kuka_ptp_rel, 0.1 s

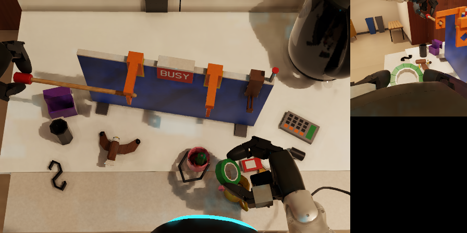R joints 2 -29 8 -42 21 58 -1, 243 -59 149, 6 99 -14, 99 -8 -13, 44, tips -31 56 128, -29 108 123, -56 44 54. L joints -45 79 -55 31 -14 -9 1, 365 318 176, 22 -27 -94, 97 -6 24, 17, tips 6 74 129, 2 96 132, 43 41 59. Camera 16 30 871, 40 2 -92, 10 -100 2

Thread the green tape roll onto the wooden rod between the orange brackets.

R: PTP_REL {A1 -1.26, A2 1.53, A3 3.25, A4 2.50, A5 5.81, A6 -4.92, A7 -3.75}
R: GRIP(30.6)
L: GRIP(0.0)
